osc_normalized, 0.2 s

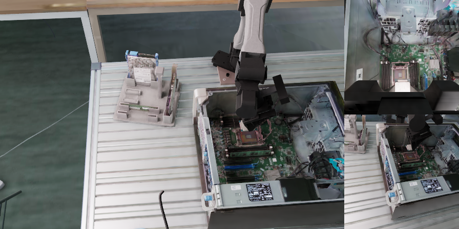R 298 161 113, -19 37 -91, 83 56 5, 41. Camera 1035 308 1119, -51 -30 -80, -50 86 0

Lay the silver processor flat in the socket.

[0.003, 0.005, -0.055, 0.005, -0.009, -0.004, 0.18]
